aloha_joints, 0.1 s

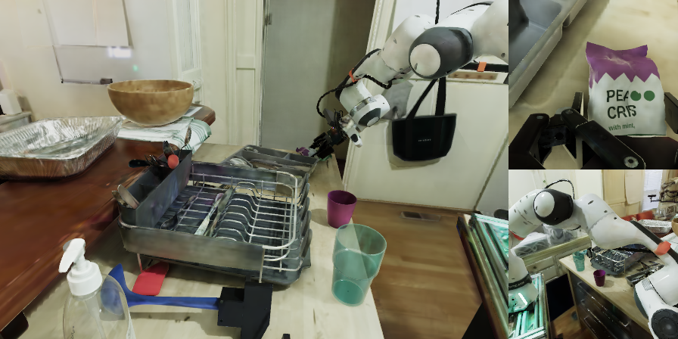R joints -26 61 -26 -83 94 124 48, 617 -458 16, 70 22 -68, 38 -92 9, 72. Camera 385 621 465, 37 -82 -44, -91 -42 3
[-0.455, 1.058, -0.454, -1.447, 1.638, 2.163, 0.845, 0.85]

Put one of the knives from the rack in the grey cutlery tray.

[-0.456, 1.045, -0.453, -1.457, 1.642, 2.162, 0.846, 0.92]
